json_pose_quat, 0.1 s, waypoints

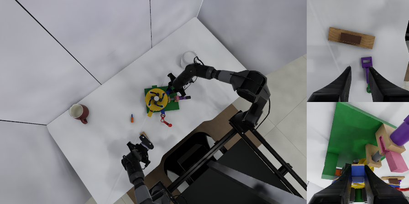R 374 -92 88, 8 50 -86, -99 13 -1, 18. L 223 237 81, 1 -16 -99, -99 -13 1, 27. Camera 240 140 1022, 15 -12 -98, -63 -78 0
{"right": {"position": [0.374, -0.092, 0.088], "rotation": [0.202, -0.638, 0.723, 0.169], "gripper": 0.018}, "left": {"position": [0.223, 0.237, 0.081], "rotation": [0.058, 0.751, -0.656, 0.055], "gripper": 0.027}}

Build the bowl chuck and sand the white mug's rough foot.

{"right": {"rotation": [0.201, -0.641, 0.721, 0.171], "gripper": 0.008}, "left": {"position": [0.190, 0.282, 0.060], "rotation": [0.052, 0.783, -0.617, 0.056], "gripper": 0.026}}
